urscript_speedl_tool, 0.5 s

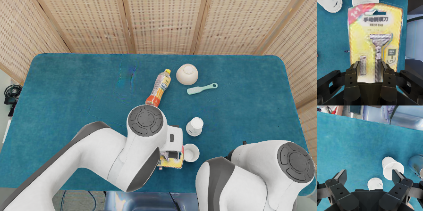R 219 670 73, -6 99 11, -99 -4 -15, 85. L -29 673 120, 0 100 1, -8 1 -100, 38. Camera 867, -1 92 39, 100 1 0

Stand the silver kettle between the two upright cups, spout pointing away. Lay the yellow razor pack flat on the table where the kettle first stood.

speedl(in_tool([0.036, -0.112, -0.015, 0.03, 0.05, 0.23]), a=5) # right
rq_move(0) # right
speedl(in_tool([0.120, 0.026, 0.003, 0.00, 0.00, 0.00]), a=5) # left
rq_move(225) # left
